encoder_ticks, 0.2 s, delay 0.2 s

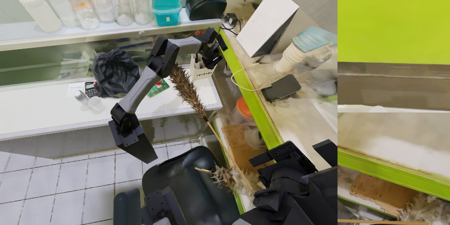R joints -1 72 72 -41 -1 -1, 339 -214 383, 76 0 -65, 0 -100 0, 74. L joints 17 153 131 -24 19 26, 628 358 146, 72 -12 -68, -25 -96 -9, 52. Camera 87 -91 778, 21 39 -90, 88 -47 0
2036,2867,2869,1581,2040,2038,74,2237,3789,3538,1777,2261,2343,52

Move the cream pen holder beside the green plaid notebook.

2036,2867,2869,1581,2040,2038,74,2236,3798,3539,1780,2260,2343,13
